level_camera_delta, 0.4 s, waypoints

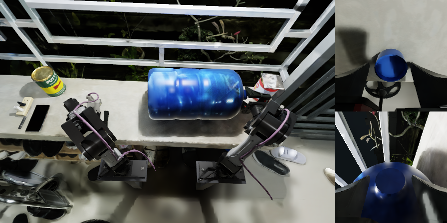R 414 745 523, 1 12 99, -2 99 -12, 87. L -352 852 375, 2 91 40, 100 -1 -2, 87. Camera 870, 1 87 49, 100 -2 0

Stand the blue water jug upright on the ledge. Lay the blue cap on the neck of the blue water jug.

R500500500500500500460 L501500500500500500460
